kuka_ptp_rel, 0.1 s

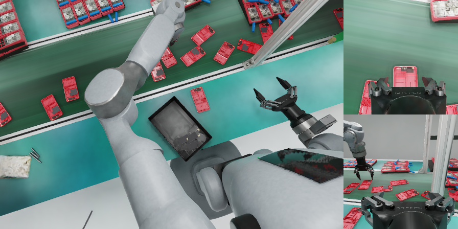R joints -131 75 35 133 11 6 -4, 303 -217 181, 95 16 -26, 16 -99 -2, 102. L joints 0 -73 56 -53 -137 32 -62, 653 95 28, 25 5 -97, 20 -98 0, 81. Camera 179 201 805, 18 -6 -98, -30 -95 0

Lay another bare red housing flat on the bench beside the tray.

L: PTP_REL {A1 0.04, A2 -0.07, A3 0.01, A4 0.02, A5 0.01, A6 -0.04, A7 0.00}
L: GRIP(81.6)
